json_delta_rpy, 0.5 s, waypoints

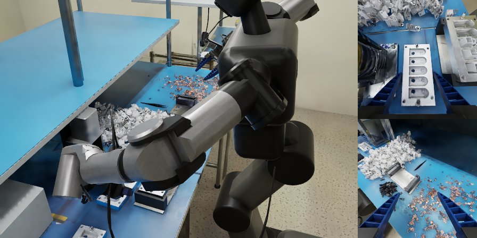R 259 -414 139, 62 44 -65, 58 -82 -1, 101. L 360 271 19, -5 -62 -78, -100 8 0, 87. Camera -49 917 755, 26 -81 -54, -95 -30 0

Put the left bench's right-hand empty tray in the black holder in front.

{"right": {"position": {"x": -0.1, "y": 0.0, "z": -0.1}, "rotation": {"roll": 0.1, "pitch": 0.0, "yaw": 0.0}}, "left": {"position": {"x": -0.2, "y": 0.0, "z": -2.6}, "rotation": {"roll": 0.2, "pitch": 0.0, "yaw": 0.0}, "grip": 0.37}}
